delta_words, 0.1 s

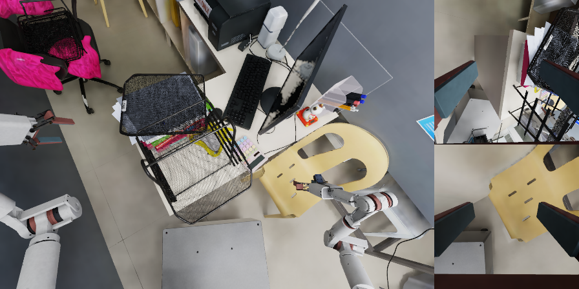R 475 824 86, -2 96 29, 100 1 5, 78. L -440 602 222, 41 85 33, 65 -53 54, 78. Base. Head 20 38. Camera 796, 9 95 30, 100 -9 0

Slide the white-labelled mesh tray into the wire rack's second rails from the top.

R right 0 L right 4 down 1 away 5 cw 1 B500500500
